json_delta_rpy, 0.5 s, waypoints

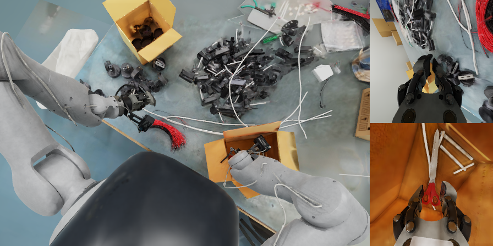R 364 -207 35, 30 -12 -95, -39 -92 0, 40. L 340 256 191, 66 -40 -64, -59 25 -77, 0. Camera 194 7 1017, 16 10 -98, 53 -85 0

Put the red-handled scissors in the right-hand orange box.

{"right": {"position": {"x": 0.0, "y": 0.4, "z": 38.7}}, "left": {"position": {"x": 0.0, "y": 0.2, "z": -0.1}, "rotation": {"roll": -0.1, "pitch": 0.0, "yaw": 0.1}}}
